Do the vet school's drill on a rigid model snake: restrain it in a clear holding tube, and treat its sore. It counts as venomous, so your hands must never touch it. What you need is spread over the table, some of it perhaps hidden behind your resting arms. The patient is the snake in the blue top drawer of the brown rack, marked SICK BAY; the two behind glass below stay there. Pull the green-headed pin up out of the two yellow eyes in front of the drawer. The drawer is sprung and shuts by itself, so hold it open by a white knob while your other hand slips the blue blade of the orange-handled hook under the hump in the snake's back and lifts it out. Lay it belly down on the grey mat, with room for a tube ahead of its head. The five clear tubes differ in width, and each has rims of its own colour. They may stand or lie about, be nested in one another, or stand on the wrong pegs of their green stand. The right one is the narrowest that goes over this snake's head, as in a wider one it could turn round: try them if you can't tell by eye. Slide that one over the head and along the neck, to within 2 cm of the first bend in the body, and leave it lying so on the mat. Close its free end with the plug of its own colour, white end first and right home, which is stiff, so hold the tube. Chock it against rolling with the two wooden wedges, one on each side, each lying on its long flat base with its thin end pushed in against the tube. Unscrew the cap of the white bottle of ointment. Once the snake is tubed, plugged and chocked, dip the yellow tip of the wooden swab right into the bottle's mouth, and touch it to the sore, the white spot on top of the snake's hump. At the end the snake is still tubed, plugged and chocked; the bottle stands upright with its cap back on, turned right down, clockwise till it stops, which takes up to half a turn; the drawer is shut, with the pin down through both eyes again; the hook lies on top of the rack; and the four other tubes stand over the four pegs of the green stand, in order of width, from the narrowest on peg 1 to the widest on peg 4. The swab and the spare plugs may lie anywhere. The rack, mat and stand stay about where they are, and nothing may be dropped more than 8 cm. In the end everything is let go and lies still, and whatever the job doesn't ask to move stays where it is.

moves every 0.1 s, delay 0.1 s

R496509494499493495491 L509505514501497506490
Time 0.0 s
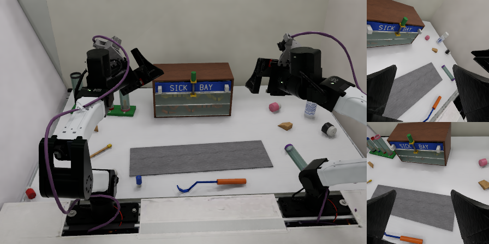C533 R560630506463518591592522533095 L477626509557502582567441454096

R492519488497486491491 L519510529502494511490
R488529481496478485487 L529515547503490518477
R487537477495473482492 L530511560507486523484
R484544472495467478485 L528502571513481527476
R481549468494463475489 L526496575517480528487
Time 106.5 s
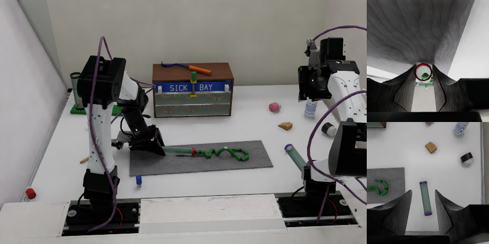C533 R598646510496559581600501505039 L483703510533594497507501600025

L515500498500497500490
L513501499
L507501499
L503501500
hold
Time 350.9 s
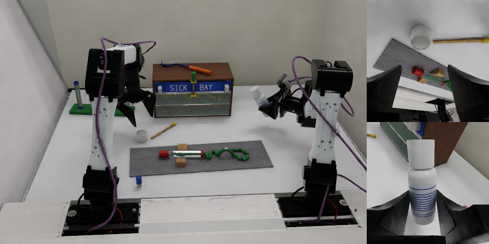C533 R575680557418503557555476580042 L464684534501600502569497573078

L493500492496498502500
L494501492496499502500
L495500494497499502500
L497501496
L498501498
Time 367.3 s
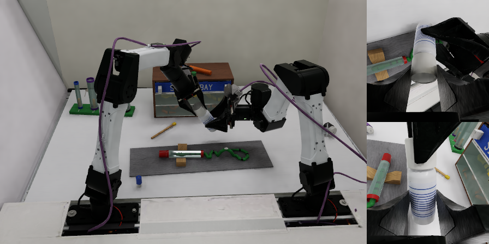C533 R520680530400504506505476597042 L516669528550584520585448503039

L505498499525543509490
L505499499525544510490
L505499499525544510490
L506499499525544510490
L506499498524544509490
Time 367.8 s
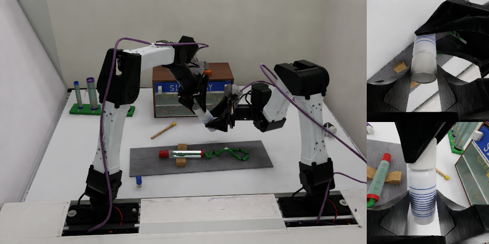C533 R520680530400503506505475597042 L517669528550584521582463455039

L506498498525545510490
L507498497525546510490
L507497496526546510490
R499498499 L500500500500500500490
R499498497 L500500500500500500490
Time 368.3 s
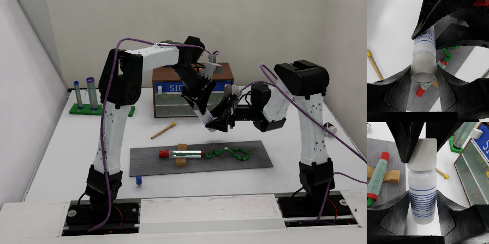C533 R521680531400504507506475597043 L517669528549584522557488419039

R499498497 L500500499497496498490
R499498499
R499498500
R499498500 L498496500
R499498500 L496492499
R500498500 L494489498
R500498500 L493486497
R500498501 L494486497
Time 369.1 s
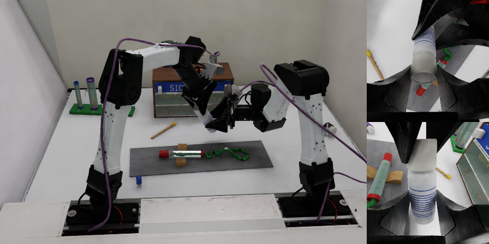C533 R520680530400504506505477597042 L517669527548585522556489418039

L494487497
L495488498
L495488498
L495488498
L495488498
L495489498
R501501502 L495489499
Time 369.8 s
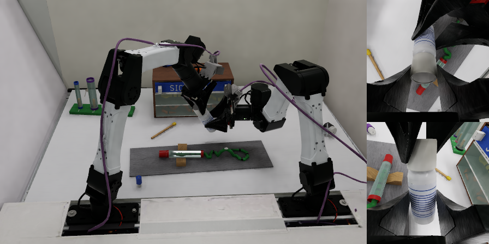C533 R520680529400503505504477597042 L517669527548585522556489418039

R501502502 L496490499
R501503501 L497491500
R502504501 L499493500
R502505500 L500493500
R502505500 L500494500
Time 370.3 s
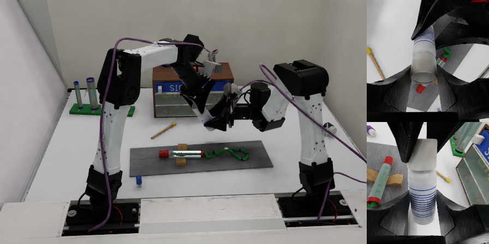C533 R519678529400502504504476597042 L516668527549585521556488418039

R502505500 L500494500
R502506500 L500495500
R502506500 L500495500
R502507499 L500496500
R502507499 L500497500
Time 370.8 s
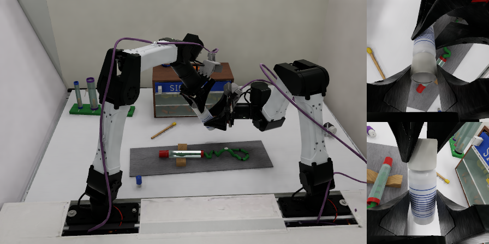C533 R519678529400502504504475597042 L516667527549584521556488418039

R502507499498500498490 L500497500
R502507499498500498530 L500497500
R502508499498500498530 L500497500
R502508499497500498528 L500498500
R501506498495500499500 L508500504
R500505497495500499500 L513503505502502498490
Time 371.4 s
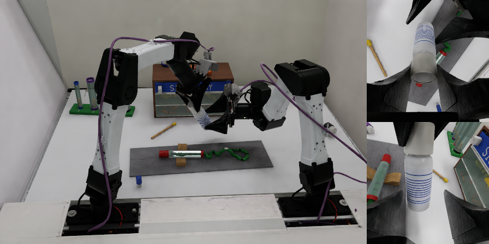C533 R520679530400503505504472596071 L512665526547586520558487419039

R499503497496500500500 L513505505502502498490
R499503498496500500500 L511505506
R499501498497500500500 L510507505
L508508503
L505509501
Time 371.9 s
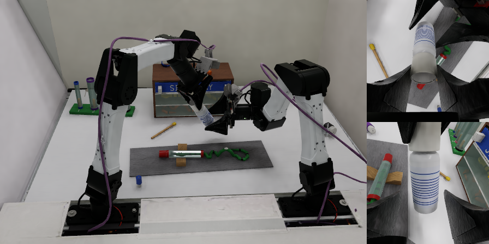C533 R520679529400504505503475597071 L514664527549584523557488419039

L502509500
L500507499
L499504498
L499502498
L499502498
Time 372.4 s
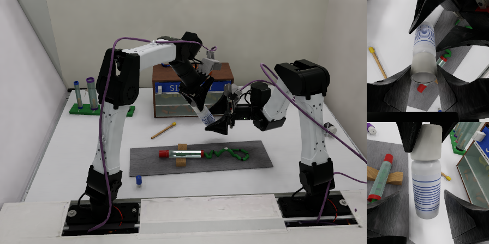C533 R520679529400504505504476597071 L515665528549584523557489418039

L499502498
L499502498
L498502498
L498502498
L498502498
L499502498
L499502499
L499501499
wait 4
R512499500
R525497500
R535495499
R540489500
R539484497503497501500
R536484493503495501500
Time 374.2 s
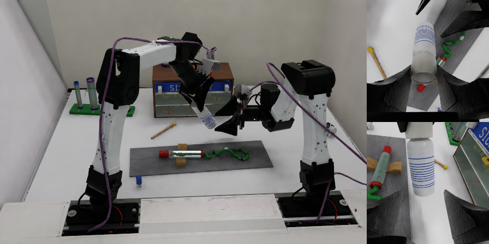C533 R531681531401505509508479597071 L515666527550584522556488418039

R524489492502495501500 L483490497498498504490
R512493491501495501500 L466479494496497507490
R502496491501495501500 L444469491493495511490
R500496492501496501500 L428460493494494514490
R500496494501496500500 L411465491493493517490
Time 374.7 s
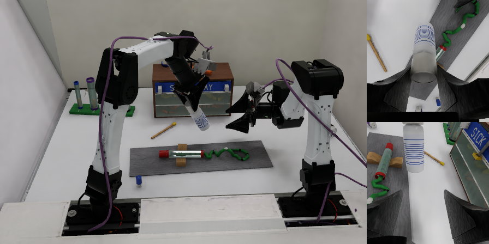C533 R539678530400504508507478597071 L508663525544588517559486421039

R499495496502497500500 L402476483491493521490
R499495497501497500500 L396488476488493524490
R499495498 L394492474488494524490
R500496500 L400497475491496523490
R500498501 L405503476492497522490
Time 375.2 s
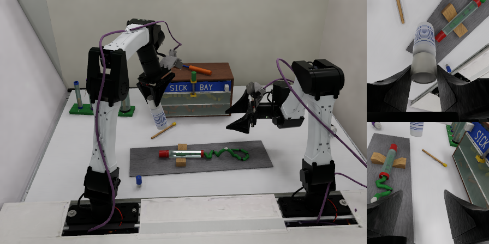C533 R538678529400504505504477597071 L474660523523597507571488430039

R500498502 L419511476493498520490
R500498503 L432514478493499517490
R500498503 L447513484495500514490
R500498502 L456509490498501512490
L467503495501501510490
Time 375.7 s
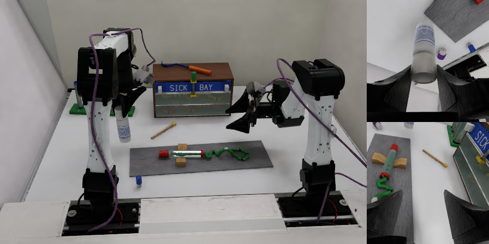C533 R538677529400504505504477597071 L449668517506600496576493436039

L474499496502502509490
L481494497503501507490
L485491497503501506490
L487489496503501505490
L488489495502501505490
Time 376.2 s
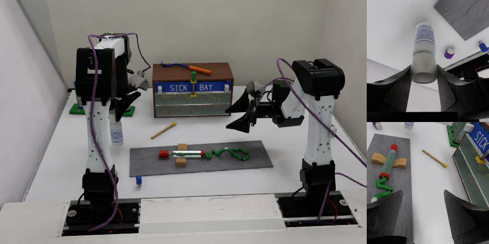C533 R538677529400504505504477597071 L444671518502600495576495435039

L488489494502500505490
L488489494502500505490
L490490494502500504490
L493493495
L497498496
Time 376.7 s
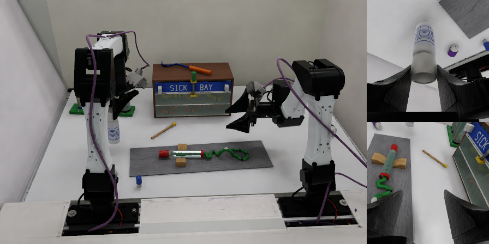C533 R538677529400504505504477597071 L442669517499600498576500435039

L499501497
L500503497497500500490
L501502498
L501503499
L501503500
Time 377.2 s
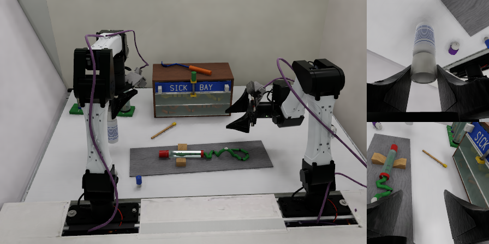C533 R538677529400504505504477597071 L441667516498600499576501434039

L501503501
L501503501
L500511501
L500520501
L500526502
L500528505
L500524510504500500490
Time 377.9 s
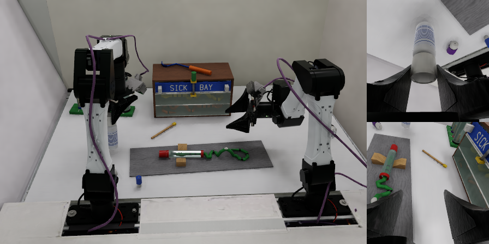C533 R538677529400504505504477597071 L441671514498600494576498434039

L500522511504500500490
L500514511505500500490
L501508511504500500490
L500505509504500500490
L500503508
